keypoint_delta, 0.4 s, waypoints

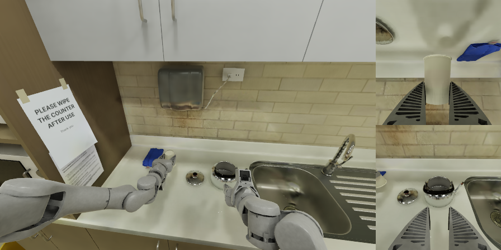R 187 567 441, 8 64 76, 99 0 -10, 45. L -117 608 691, 13 32 94, -99 0 14, 57. Base. Camera 732, -1 50 87, 100 1 0

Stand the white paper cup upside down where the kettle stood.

R499499501496501500505501499 L500500500505499498496499500 B500500477
